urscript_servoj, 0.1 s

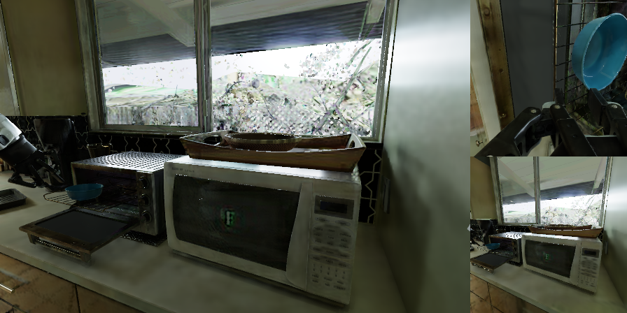R joints -18 -67 55 -153 41 130 94, 368 235 229, 53 -6 -84, 84 9 53, 33. Camera 39 -599 447, 86 48 -19, 49 -87 0
servoj([-0.3074, -1.1674, 0.9614, -2.6743, 0.7238, 2.2695, 1.6320])
rq_move(161)

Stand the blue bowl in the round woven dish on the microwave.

servoj([-0.4682, -0.8689, 0.8931, -2.4074, 0.6378, 2.0390, 1.5340])
